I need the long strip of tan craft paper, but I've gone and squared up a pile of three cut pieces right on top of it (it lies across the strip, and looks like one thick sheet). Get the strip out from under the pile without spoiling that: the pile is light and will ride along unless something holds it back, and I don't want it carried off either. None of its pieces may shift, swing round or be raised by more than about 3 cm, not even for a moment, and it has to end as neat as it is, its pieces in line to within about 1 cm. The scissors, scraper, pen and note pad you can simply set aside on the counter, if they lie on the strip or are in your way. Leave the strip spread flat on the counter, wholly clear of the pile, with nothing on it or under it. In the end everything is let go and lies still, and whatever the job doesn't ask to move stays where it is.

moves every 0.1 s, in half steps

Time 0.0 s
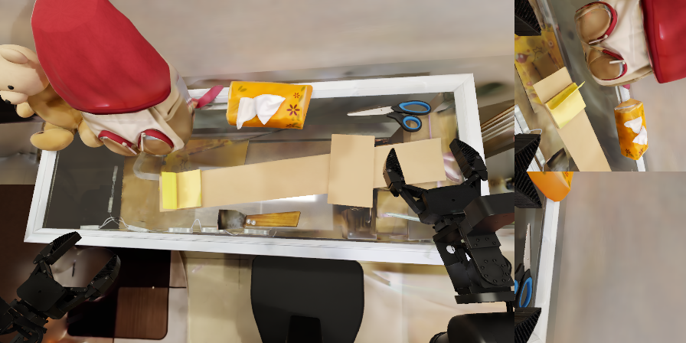C574 R557642295489527596599501511106e567671175 L391642246534557575591500459105e395643137

L515516519484492503500
L532530537470484505500
L554534554460482508500
L552542556452478510500
L555552565440466509500e363244608
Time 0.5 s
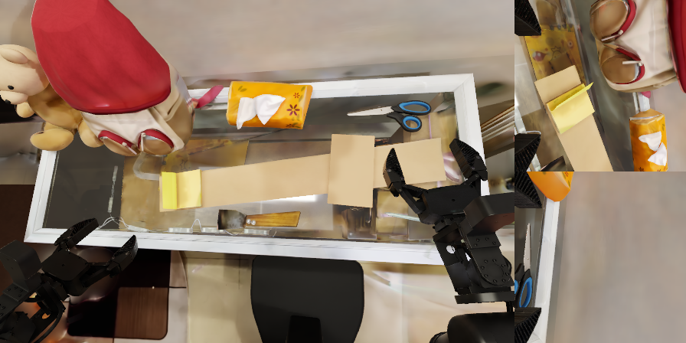C574 R557642295489527596599501511106e567671175 L397649255524571566595498467105e380632150

L575560573423458511500e372230670
L588574582409448510500e397252742
L600590591397438509500e436296805
L606608591385432511500e480346847
L606624585377428514500e528392866
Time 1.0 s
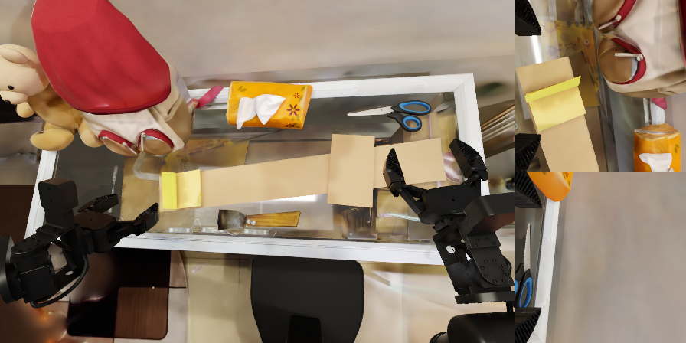C574 R557642295489527596599501511106e567671175 L408652270514586549598494484105e367603172

L593626566387440517500e554434823
L578616548407456518500e570468759
L551582520441476513500e557492657
L516536503482494505500
L492504500
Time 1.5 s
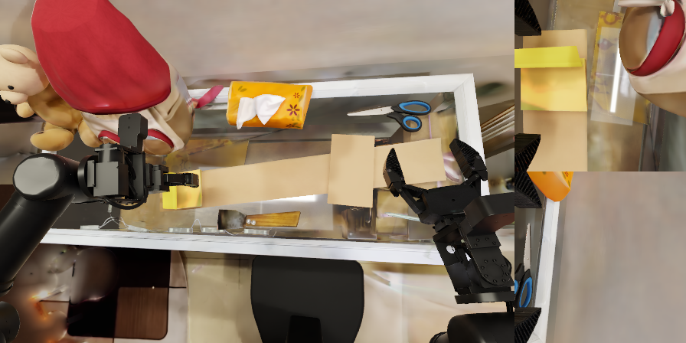C574 R557642295489527596599501511106e567671175 L419668278500600507600500508105e375595211

hold
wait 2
L498530498
L496558496
L496574492
L498572494
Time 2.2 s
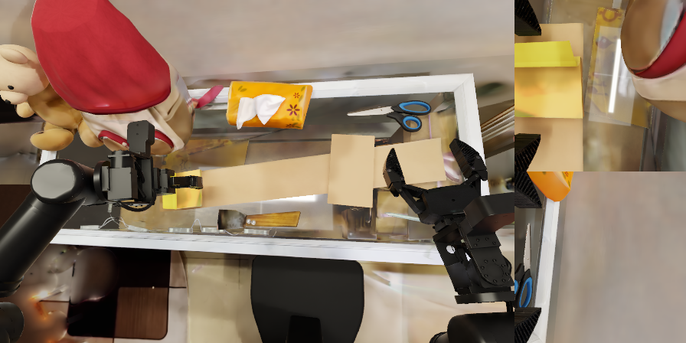C574 R557642295489527596599501511106e567671175 L419678278500600508600499509105e375597211

L500556494
L502542494
L502522498
L502508498
hold
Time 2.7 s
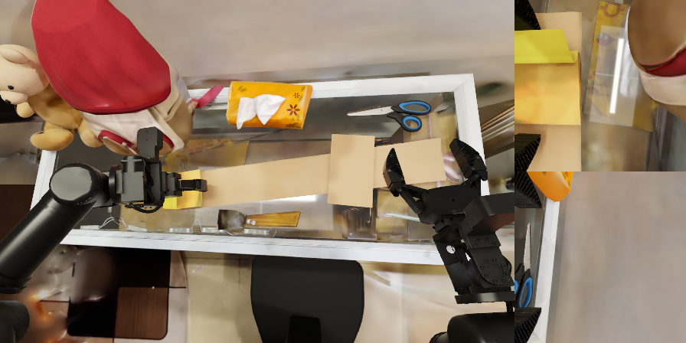C574 R557642295489527596599501511106e567671175 L419685277500600507600499509105e375599212

hold
L500502500500500500460
L500502500500500500460
L500502500500500500460
L500500500500500500460
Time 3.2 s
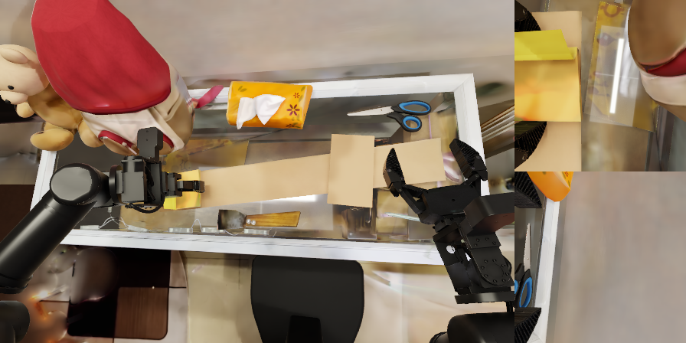C574 R557642295489527596599501511106e567671175 L419685277500600507600499509080e375599212

L500500500500500500460
L500500500500500500460
L500500500500500500460
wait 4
L506482500
L510464498
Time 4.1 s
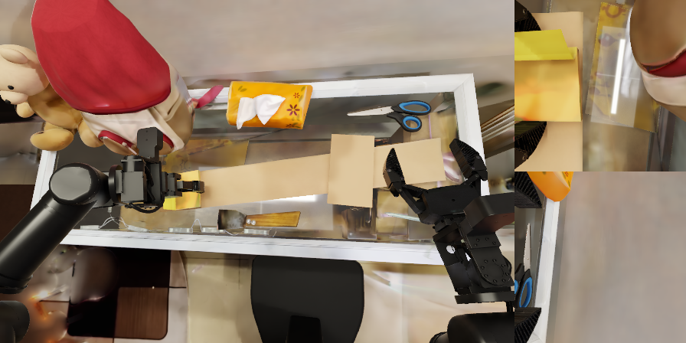C574 R557642295489527596599501511106e567671175 L419683277500600506600500509080e376599213

L530456505500528500490
L544458510502556500490
L555470517502568500490
L557482519502568500490
L557492527502568500490
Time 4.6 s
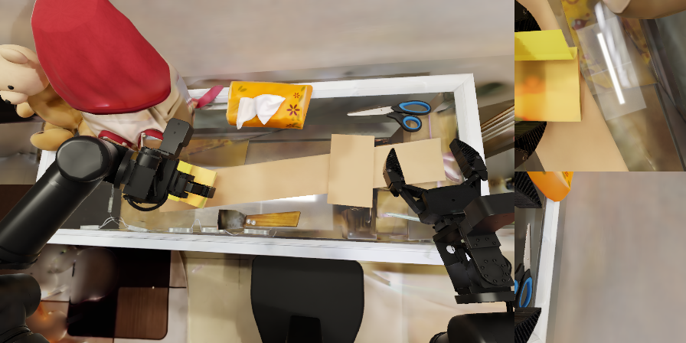C574 R557642295489527596599501511106e567671175 L431677279502600506591500459080e383596224

L555496530500568500490
L546498540500568498490e556498555
L542500550500568498490e540478536
L527500559500578500490e531444523
L527496571500592502490e531428519
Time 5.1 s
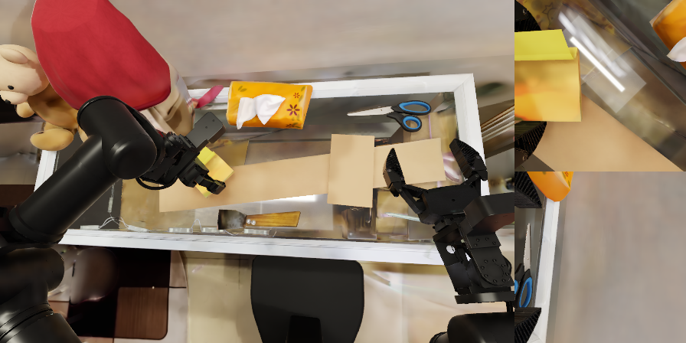C574 R557642295489527596599501511106e567671175 L439680288507600505566499425080e393594233

L520494581500606504490e529426515
L512492579498620506490e529436515
L501496572496606510490e535454520
L485502561493582516490e541476526
L476504535493540514490
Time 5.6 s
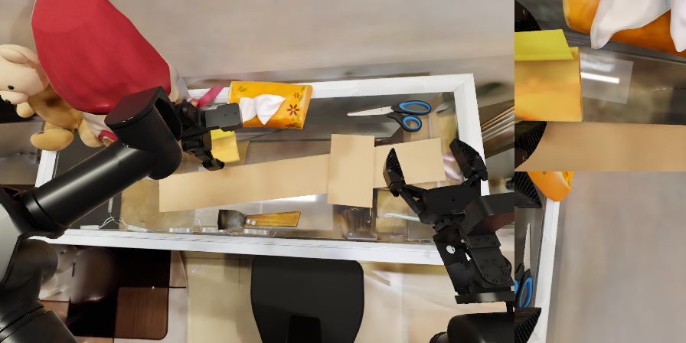C574 R557642295489527596599501511106e567671175 L443680305508600501511500401080e399587238

L485502513498508506490
L496498504
L500496502
L500496502
L500496502
hold
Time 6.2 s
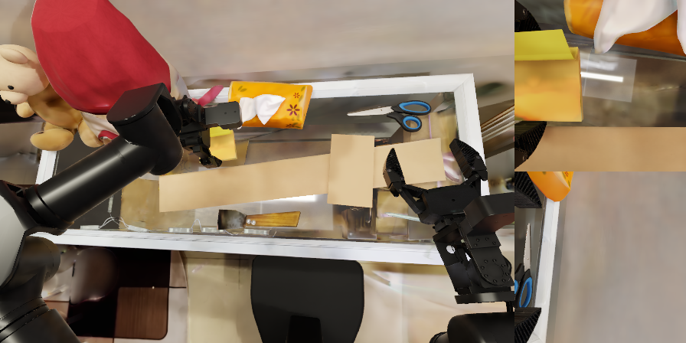C574 R557642295489527596599501511106e567671175 L442680306506600500509500400080e400587239

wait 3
L502514504
L502528510
L502532506
L500528502
L500516500
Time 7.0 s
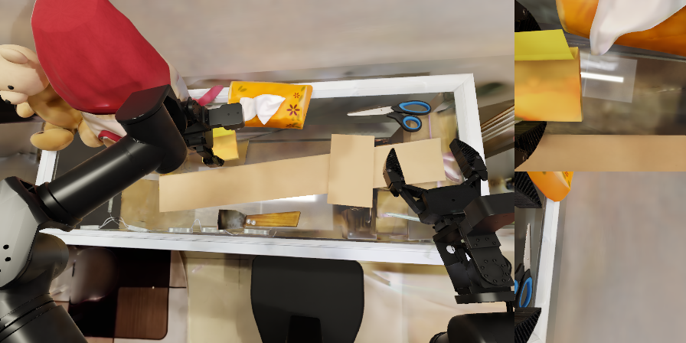C574 R557642295489527596599501511106e566671175 L442685307506600500509499400080e402589240

L500508500
hold
hold
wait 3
R490512492480506499460 L500500500500500500525
R485526481470510501460 L500500500500500500525
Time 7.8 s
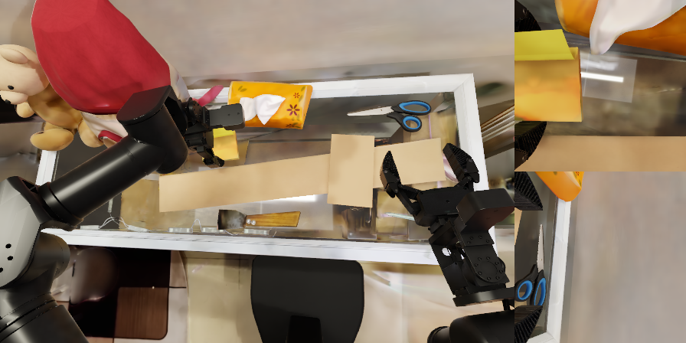C574 R555645293491534593600501509095e567671179 L442685307506600500509499400087e402589240

R486494493476506499460 L500500500500500500523
R493522484462512498473e626446590 L500500500500500500513
R481534469448514500490e674416586
R474548451438516501500e741360575 L500462500
R475576435424520499500e775296580 L500422500
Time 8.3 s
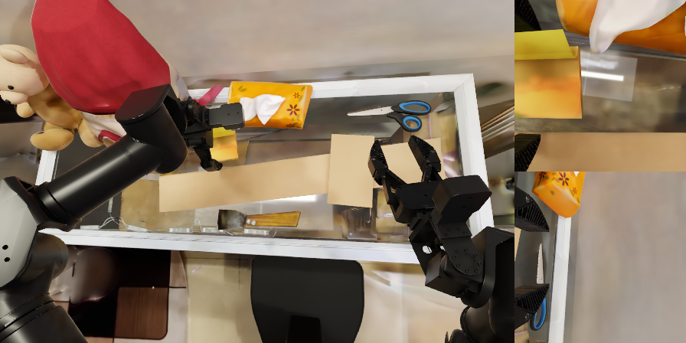C574 R543642293489542590599505510061e585661192 L442681307506600499509499400106e402587239

R488616421412526494500e750260587 L491392486502498508500
R508644416409530486500e686256590 L481384469501498518500
R521642423419532482500e616282585 L467428428499502530500
R519622433431532483500e562316583 L452472400498502538500
R511604440443528485500e522348581 L439502379494502542500
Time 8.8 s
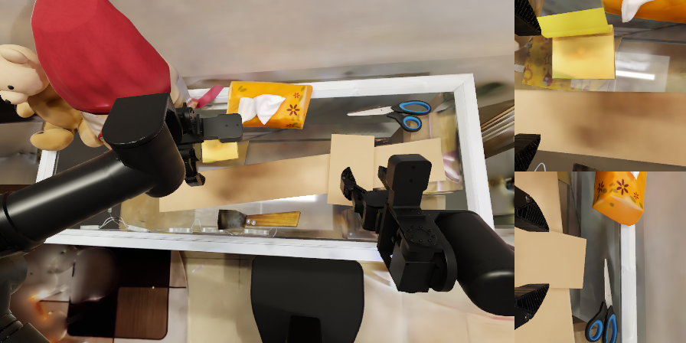C574 R533659281496577563600506499061e612628209 L434665291484599498510500401106e400574235

R498588448451524488500e496380578 L433504385496502542500
R490570458460518488500e481414569 L418510398496500542500
R481550471472510491500 L408512408494500540500
R479530483488502495500 L406520420494500538500
R483522487 L409528430496502538500
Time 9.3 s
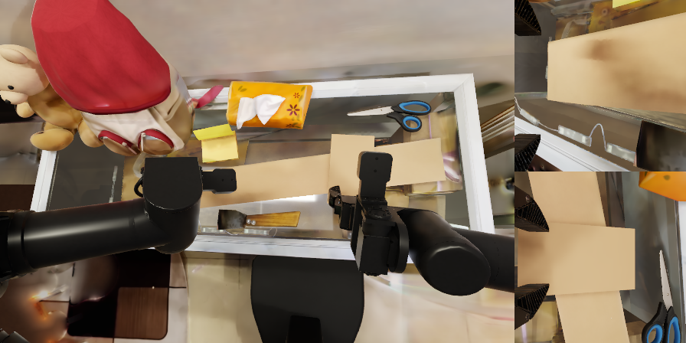C574 R529673272506591542599499488061e609613222 L413668269451587496510501401106e400570233

R490512492e495478512 L434536449497502526500
R494504494e500468510 L460544464495500514500
R502496502 L483524485
L494506494
L498500498
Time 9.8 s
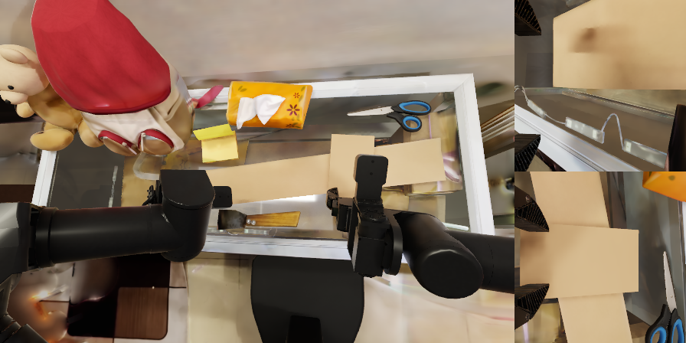C574 R528674272506591542599499488061e608610223 L406674263443582494510500400106e402573236

hold
hold
R504518498 L498516498500500500460
R508534496 L498534498500500500460
R508538494 L500536496498498500460
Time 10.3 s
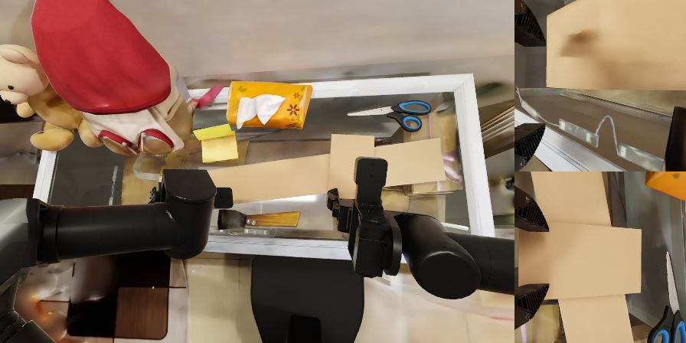C574 R529677272505590543599499489061e609610223 L406678263443582495510500400079e403575237

R506534496e500490502 L500528498498498500460
R504518500e500486506 L500514500500500500460
R504504502 L500504498500500500469
L502500500500500500481
L502500502500500500493
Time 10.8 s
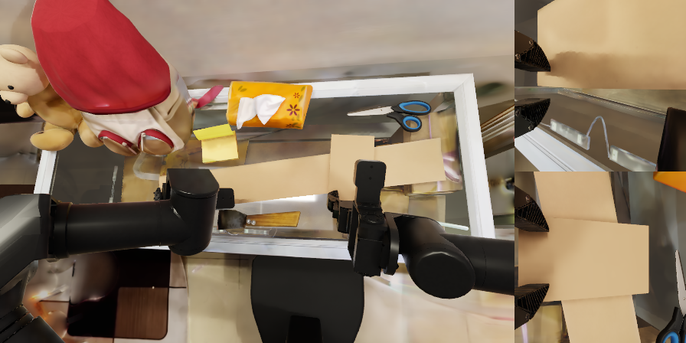C574 R529680271506591542599499489061e609609223 L406681263443582494510500401031e403577238

hold
hold
hold
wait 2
R502502500 L500502500
R502504500 L500506500
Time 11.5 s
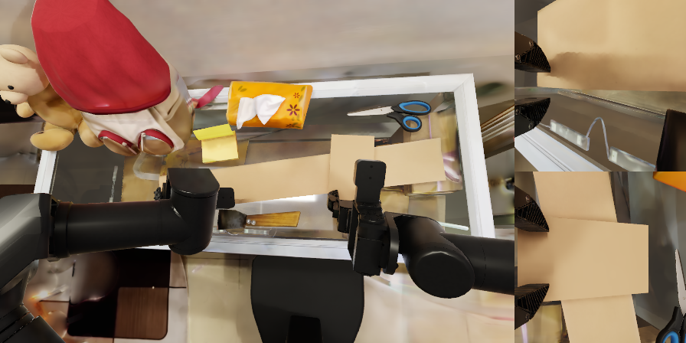C574 R529680271506591542599499488061e608609223 L406681263443582494510500401030e403577238

L500508500
L500504500
R500502500 L500504500
R500504500
R500506500
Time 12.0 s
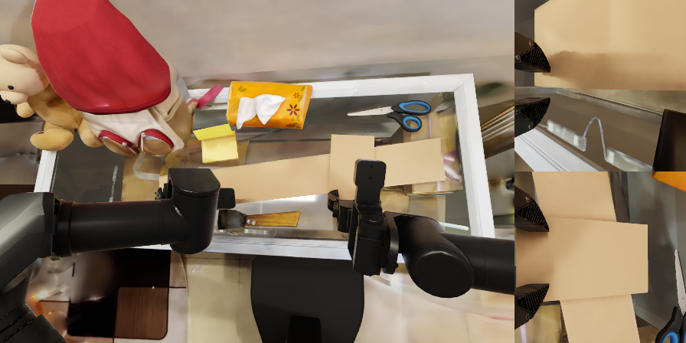C574 R529681271506590542599499488061e608610223 L406682263443582494510500401030e404578238

R500506498
R500504498
R498504500
R498504500
R498504500
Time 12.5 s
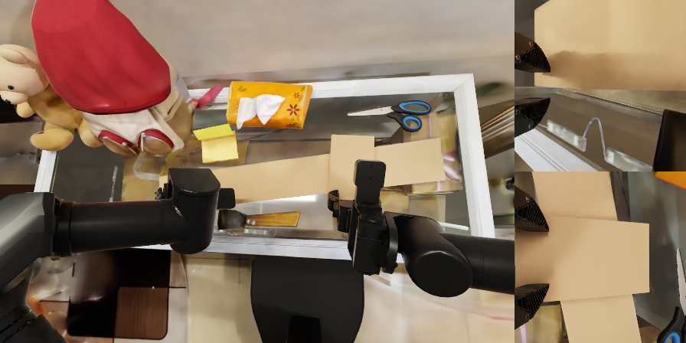C574 R529682271506591542599499488061e608610223 L406682263443582494510500401030e404578238

R500504498
R500504498 L500500500
R500504498
R500504498
R500504498
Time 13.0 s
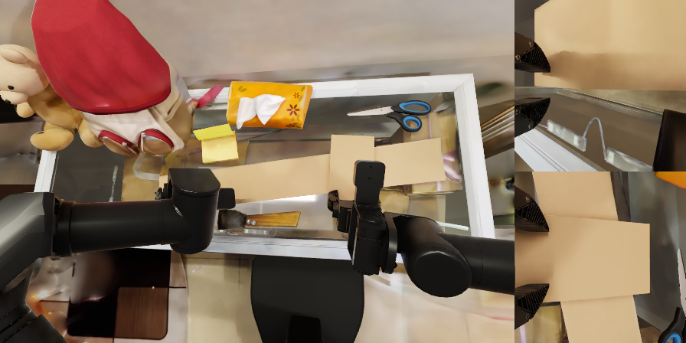C574 R529682271506590542599499488061e608610223 L406682263443582494510500401030e404578238

R500504498
R500504498
R500504498
hold
hold
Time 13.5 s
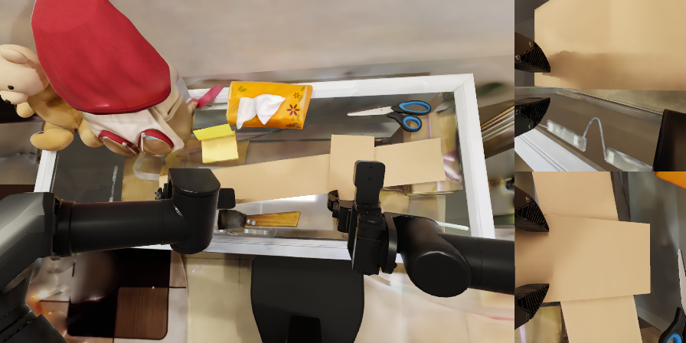C574 R529682271506590542599499488061e608610223 L406682263443582494510500401030e404578238

hold
hold
R500500500 L500500500500500500470
L500500500500500500470
L500500496498500500478
R500498500 L500500500500500500492
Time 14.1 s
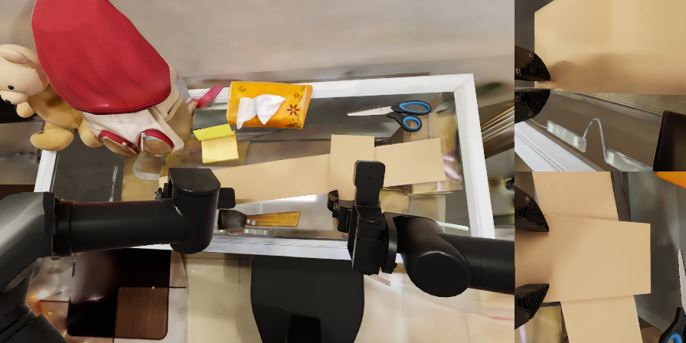C574 R529682271506590542599499488061e608610223 L406682263442582494510500401009e404578239

R500496500 L500500500500500500492
R500496500 L500500500500500500492
R500496500
R500496500
R500494500
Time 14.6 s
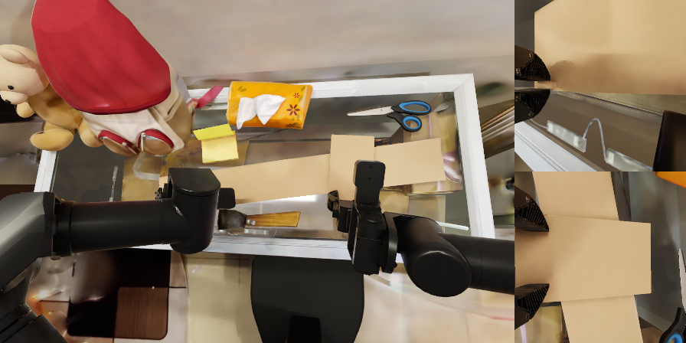C574 R529682271506591542599499488061e608610223 L406682263442582494510500401009e404578239

R500496500
hold
hold
hold
L486496499
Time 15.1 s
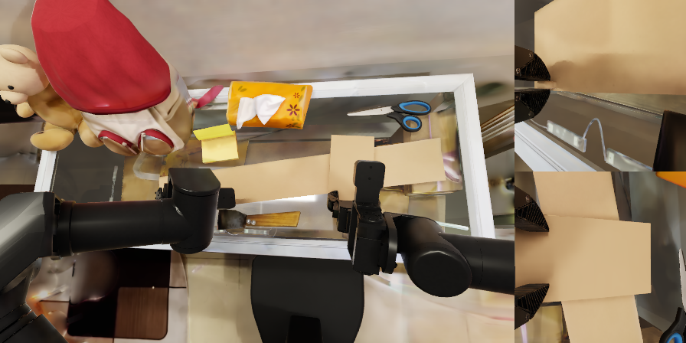C574 R529682271506591542599499488061e608610223 L406682263443582494510500400009e403577238

R500500502 L474492499
L448490500
L430490499500500500492e481450467
R500502500 L414490498e478448461
L408490500
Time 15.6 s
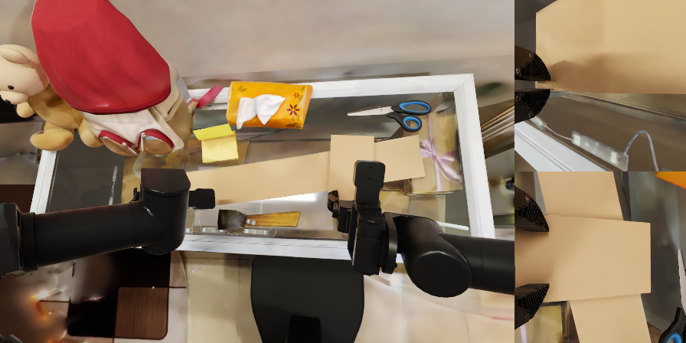C574 R529682271506591542599499489061e608610223 L392681264443582495508500400009e399569232

R500504500 L406494496500500502492
R500504500 L406496494
R500504500 L406494492
R500506500 L406494494
R500506498 L406494494
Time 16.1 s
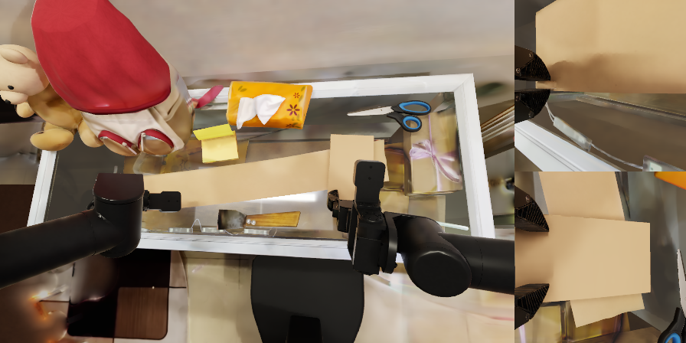C574 R529682272506590542599499488061e608610223 L370681263443582495507499400009e392564222

R500506498 L406496494502498502492
R500506498 L406494494
R500504498 L406494494
L404494494
R500502498 L406496492
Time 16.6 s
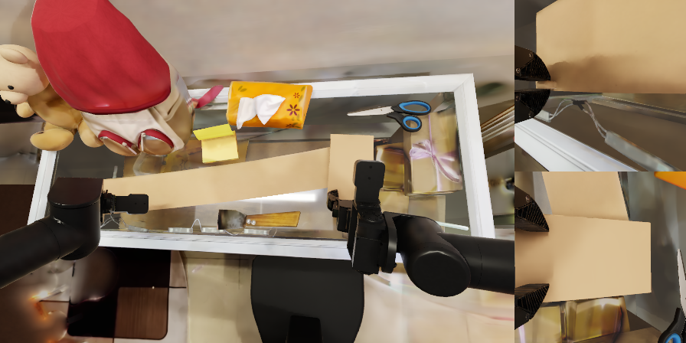C574 R529682272506590542599499488061e608610223 L348681262443582496507499400009e387562215

R500500498 L406496490500500502492
L406494492e473510469
L406496490e471516469
R500498498 L410498490
R500496498 L426498493
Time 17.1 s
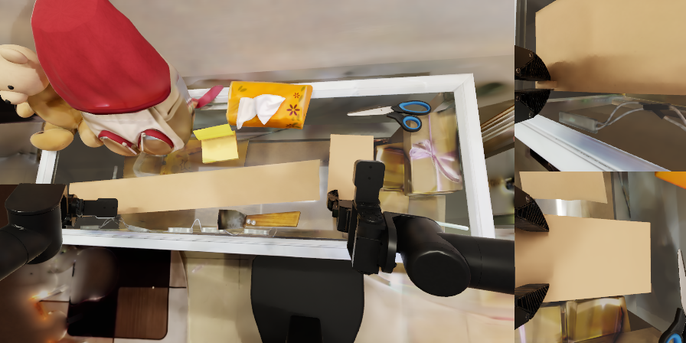C574 R529682272506591542599499488061e608610223 L327681260443582496506499400009e382565209

R500496498 L444500493
R500496500 L470500497
R500496500 L488500497
R500496500
R500496500
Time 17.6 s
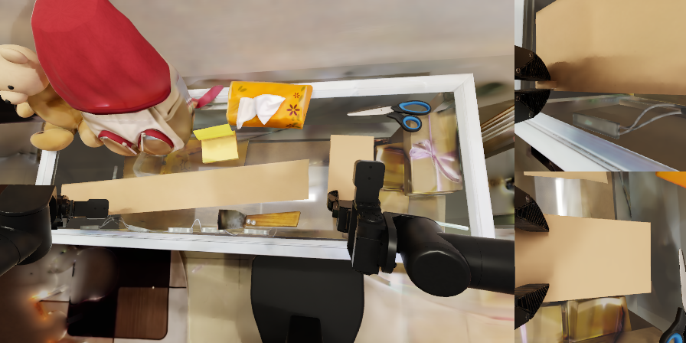C574 R529682271506591542599499488061e608610223 L322681259442582496506499400009e381566208

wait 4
R500500502
hold
R500502502
R500492502 L500500500500500500522
R500482500 L500500500500500500522
R500464500 L500484500500500500519
R498454500e504460504 L500470500500500500507
R496438496e504450504 L510442500
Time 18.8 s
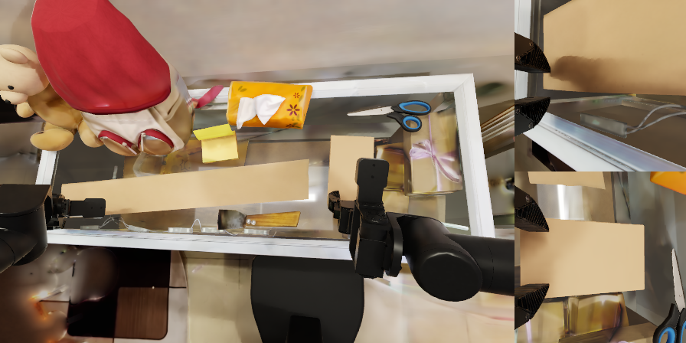C574 R529675270506591541599499488061e609606223 L322677259442582496506499400029e382563207

R499428488 L520426499
R497436486 L528422503
R495444488 L532430503
R496468494e502466500 L522462501
R498486502e500472500 L508486500
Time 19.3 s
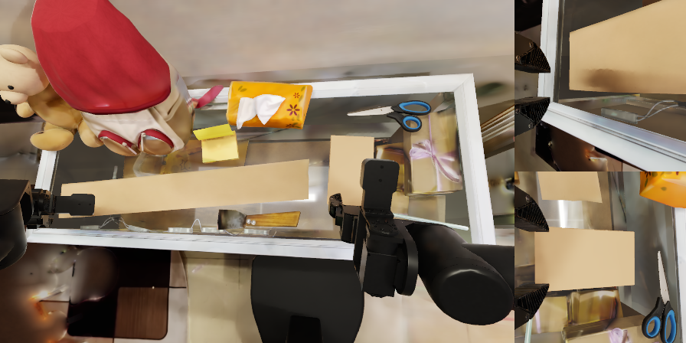C574 R529663267506591542599499488061e610598223 L328663260442581496506500400029e386553203

L502502494
hold
hold
hold
hold
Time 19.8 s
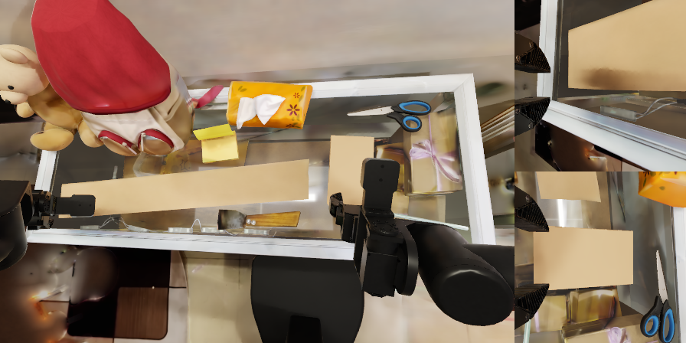C574 R529663267506591542599499488061e610597224 L328663260442582496506500400029e386553203

hold
hold
hold
hold
hold
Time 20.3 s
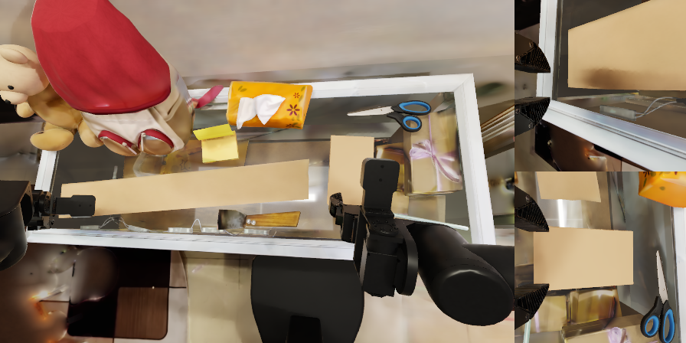C574 R529663267506591542599499488061e610597224 L328663260442582496506500400029e386553203

hold
hold
hold
hold
hold
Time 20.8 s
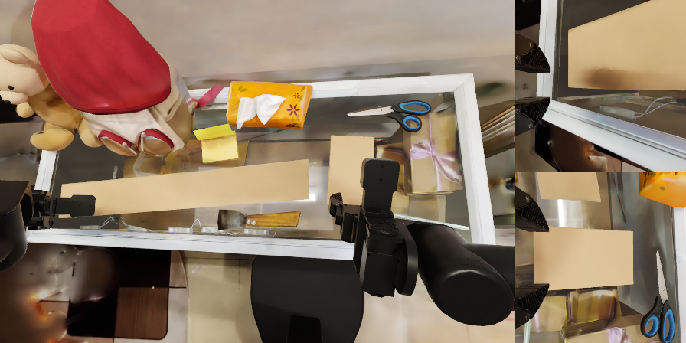C574 R529663267506591542599499488061e610597224 L328663260442582496506500400029e386553203

done
